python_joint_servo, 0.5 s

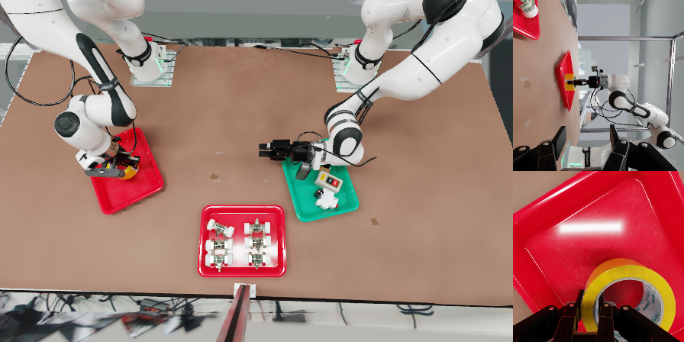R joints 8 20 -5 -132 1 151 4, 523 -496 51, 0 -2 -100, -2 -100 2, 23. L joints 14 47 -43 -113 -91 124 66, 506 40 194, -1 -100 0, 0 0 100, 62. Camera 835 28 936, -32 0 -95, -1 100 0
right.servo_j([0.148, 0.343, -0.087, -2.301, 0.019, 2.631, 0.073])
right.gripper.move(0.023)
left.servo_j([0.248, 0.821, -0.743, -1.968, -1.593, 2.156, 1.147])
left.gripper.move(0.062)

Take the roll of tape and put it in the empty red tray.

right.servo_j([0.134, 0.388, -0.069, -2.292, 0.043, 2.672, 0.046])
right.gripper.move(0.000)
